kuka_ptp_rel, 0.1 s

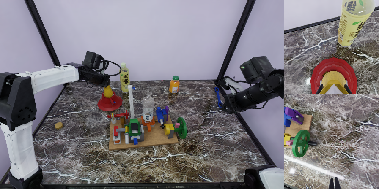R joints 13 62 68 -69 -7 -2, 237 -331 222, 42 22 -88, 28 -95 -10, 0. L joints -23 112 94 -28 -6 -4, 504 203 165, 67 -18 -72, -27 -96 -1, 28. Camera -171 -6 653, 76 1 -65, 0 -100 -1

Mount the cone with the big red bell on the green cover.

L: PTP_REL {A1 0.04, A2 0.04, A3 0.05, A4 -0.04, A5 0.03, A6 0.03}
L: GRIP(15.8)
